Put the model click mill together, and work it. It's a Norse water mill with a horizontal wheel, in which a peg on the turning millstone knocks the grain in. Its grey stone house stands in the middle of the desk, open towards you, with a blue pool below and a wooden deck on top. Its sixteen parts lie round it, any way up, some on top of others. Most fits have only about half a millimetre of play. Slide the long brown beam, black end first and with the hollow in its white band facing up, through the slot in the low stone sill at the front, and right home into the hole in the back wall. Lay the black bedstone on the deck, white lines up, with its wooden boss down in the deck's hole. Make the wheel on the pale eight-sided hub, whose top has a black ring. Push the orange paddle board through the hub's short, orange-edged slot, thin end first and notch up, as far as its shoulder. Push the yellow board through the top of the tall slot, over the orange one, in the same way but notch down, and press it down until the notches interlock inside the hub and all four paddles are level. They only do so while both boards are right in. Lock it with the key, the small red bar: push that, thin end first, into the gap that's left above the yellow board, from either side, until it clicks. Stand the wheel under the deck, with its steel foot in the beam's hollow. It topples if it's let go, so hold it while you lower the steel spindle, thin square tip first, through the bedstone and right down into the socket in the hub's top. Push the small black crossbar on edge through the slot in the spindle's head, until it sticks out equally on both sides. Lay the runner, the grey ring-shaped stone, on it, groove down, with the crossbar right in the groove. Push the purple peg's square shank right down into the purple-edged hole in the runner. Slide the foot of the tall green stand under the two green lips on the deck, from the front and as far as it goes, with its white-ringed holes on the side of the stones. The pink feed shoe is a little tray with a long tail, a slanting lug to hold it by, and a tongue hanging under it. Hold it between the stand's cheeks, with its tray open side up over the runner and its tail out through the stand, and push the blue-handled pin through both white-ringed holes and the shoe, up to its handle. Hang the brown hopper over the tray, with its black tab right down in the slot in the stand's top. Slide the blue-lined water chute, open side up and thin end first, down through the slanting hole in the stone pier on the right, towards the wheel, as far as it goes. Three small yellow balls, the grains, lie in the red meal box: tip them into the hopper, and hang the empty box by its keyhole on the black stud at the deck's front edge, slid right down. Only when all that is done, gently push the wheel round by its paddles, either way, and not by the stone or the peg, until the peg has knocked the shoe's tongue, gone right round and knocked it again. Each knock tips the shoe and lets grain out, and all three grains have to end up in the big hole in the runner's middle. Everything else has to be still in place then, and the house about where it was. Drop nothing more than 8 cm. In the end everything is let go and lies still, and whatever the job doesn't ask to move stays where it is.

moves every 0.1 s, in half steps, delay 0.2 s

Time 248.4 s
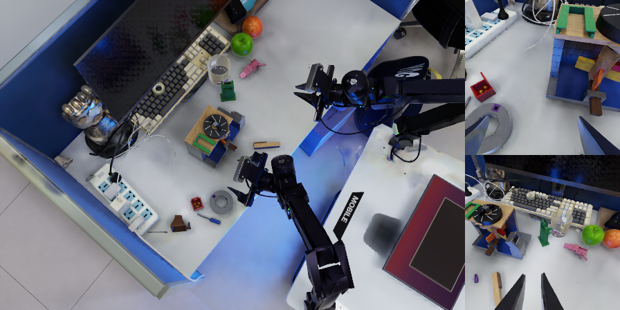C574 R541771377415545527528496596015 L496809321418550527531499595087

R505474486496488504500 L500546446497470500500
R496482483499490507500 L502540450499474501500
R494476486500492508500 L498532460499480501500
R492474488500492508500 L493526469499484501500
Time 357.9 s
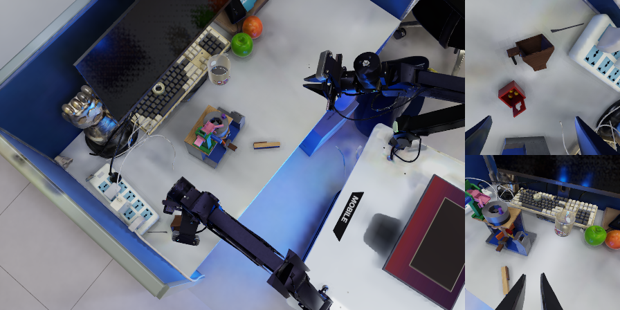C574 R545764378414547519522502598014 L460808295473596509405472515081

L504526469492482476500
L507524471493484478500
L503520476495486479500
L503526473493486480500
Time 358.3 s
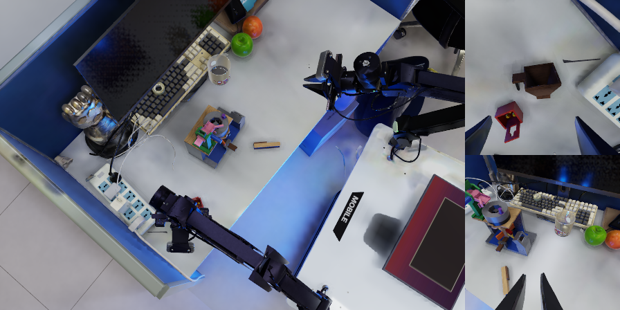C574 R545764378414547519522502598014 L456813288488599502401488501081

L506524473494488483500
L508518483495492487500
L509518487495494490500
L509516487495494490500
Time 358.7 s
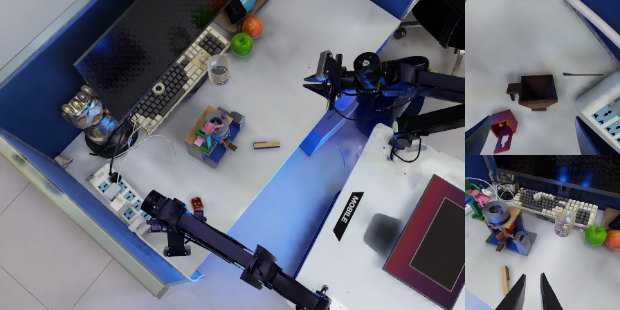C574 R545764378414547518522502598014 L454817285494600500400494495081

L508516485495494490500
L506518484495494490500
L509514487495496490500
L512508489497498492500
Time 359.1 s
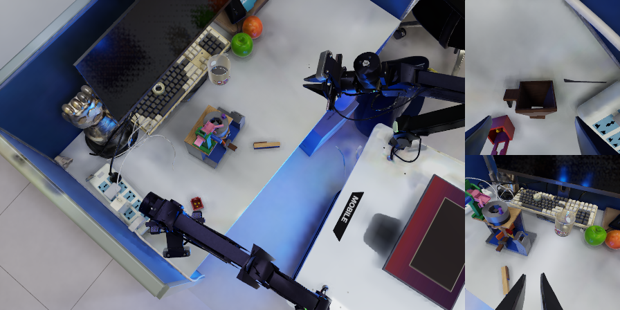C574 R545764378414547518522502598014 L453819284497600499400497492081

L514504491497498494500
L512504492497498494500
L511500494
L510496495
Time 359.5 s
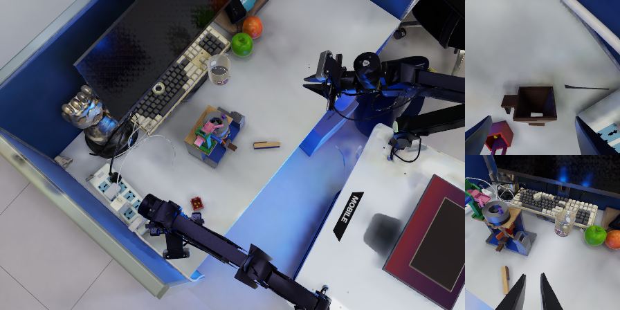C574 R545764378414547518522502598014 L453821284498600498400498492081

L508498494
L506498497
L504500498
hold
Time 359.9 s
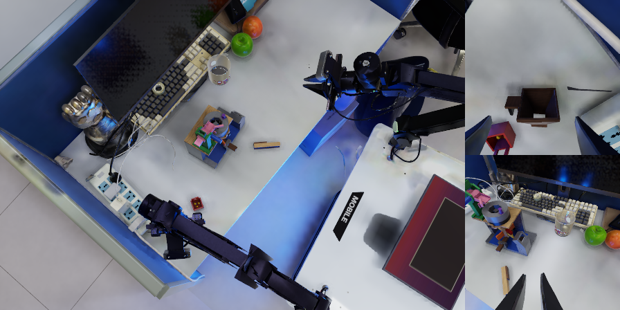C574 R545764378414547518522502598014 L454821283500600498400500491081

hold
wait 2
L501516499
L500530497500502500500
L496528499
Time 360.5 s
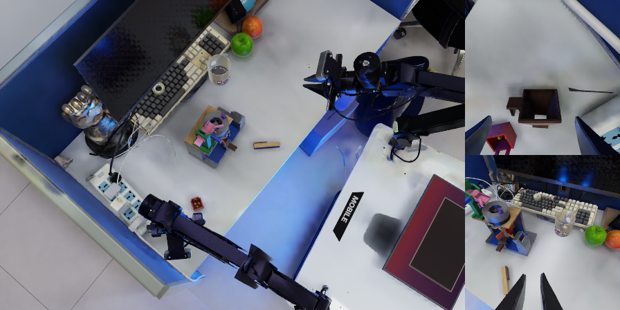C574 R545764378414547518522502598014 L455821283501600497400500491081

L494522500
L496520502
L496518502
L494516503
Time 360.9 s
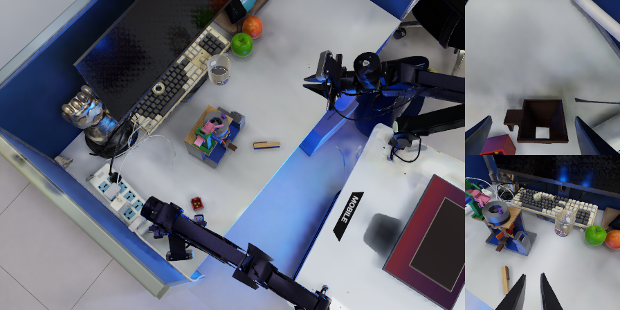C574 R545764378414547518522502598014 L455826282501600497400501491081

L496514502
L496516502
L497518500
L496516502
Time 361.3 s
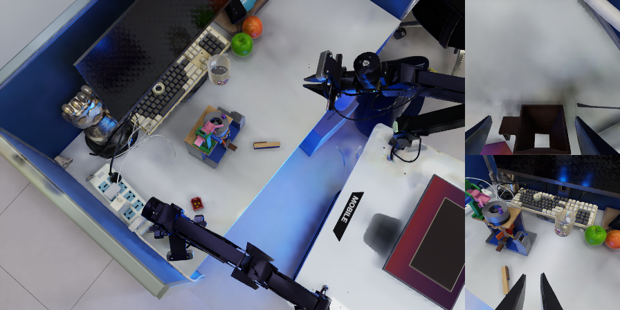C574 R545764378414547518522502598014 L455829282501600497400500491081

L497512500
L497508500
L497508500499502499466
L497506500500502500466
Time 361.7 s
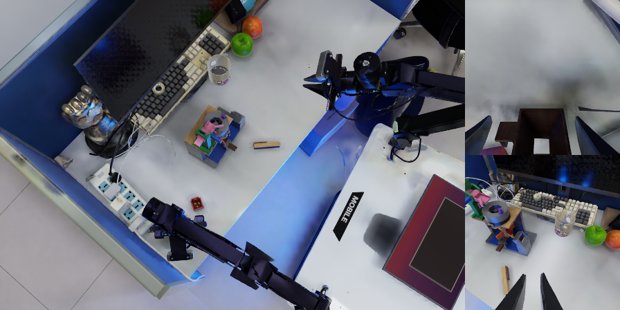C574 R545764378414547518522502598014 L455830282500600497400500491081

L499506499499502499479
L500506500499502499487
L500506500499502499487
L500506500500500500487
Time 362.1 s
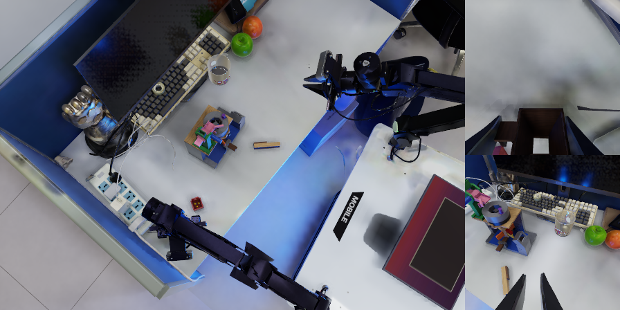C574 R545764378414547518522502598014 L455830282500600498400500491062

L500506500
L501504499
L503504497
L503504497
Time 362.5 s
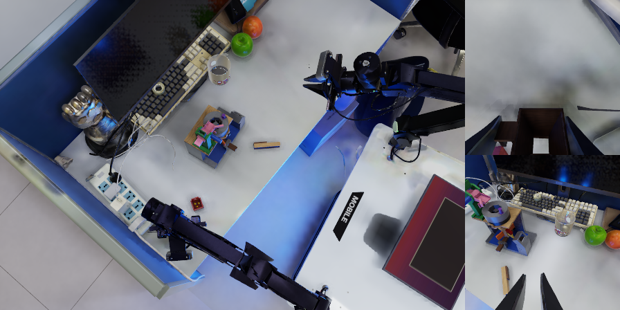C574 R545764378414547518522502598014 L455830282500600498400500492062

L501504499
L501504499
L501504499
L501504499
L501504499
L501504499
L500504497
L500504497
L501504499
L503480503
L504456504500500500490
L518436516498510509490
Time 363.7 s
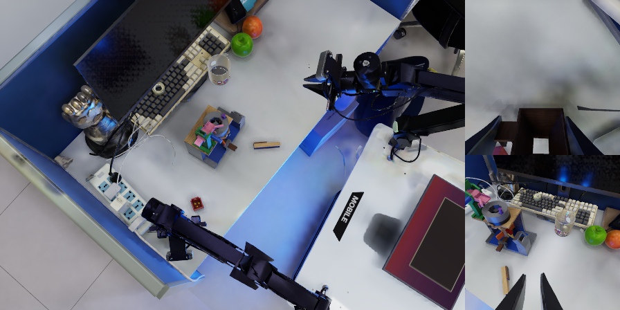C574 R545764378414547518522502598014 L455830282500600498400500492062

L530424530494518516490
L543422545491528522490
L549430547490532526490
L540432545489532527490
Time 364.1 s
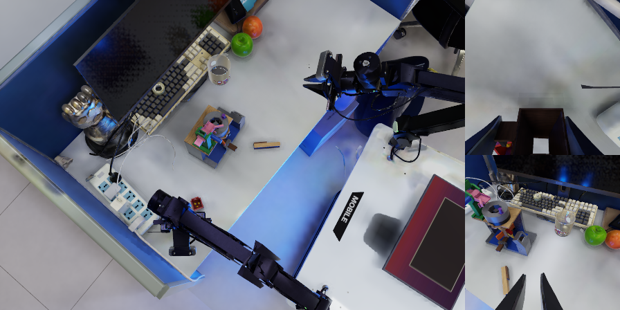C574 R545764378414547518522502598014 L459822286496600494400496500062

L529428542490532529490
L522428536490532529490
L519428533489532527490
L513426533487532529490
